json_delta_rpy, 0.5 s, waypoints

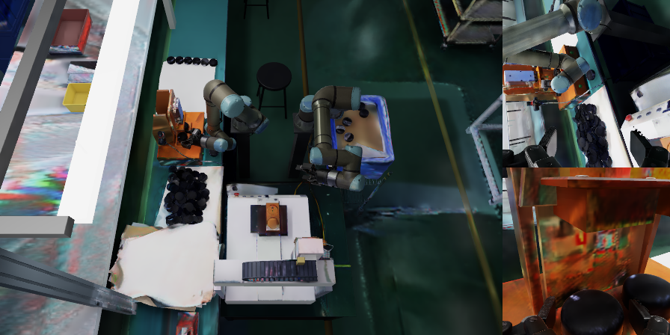R 187 -576 131, -42 -84 -35, -89 45 0, 73. L 570 88 415, -42 -73 -54, 27 47 -84, 75. Camera 1319 -154 1963, -45 0 -89, 0 100 0

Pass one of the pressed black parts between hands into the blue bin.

{"right": {"position": {"x": -0.8, "y": -1.2, "z": -1.2}, "rotation": {"roll": 0.1, "pitch": 0.0, "yaw": 0.1}, "grip": 0.55}, "left": {"rotation": {"roll": 0.0, "pitch": -0.1, "yaw": 0.0}, "grip": 0.85}}
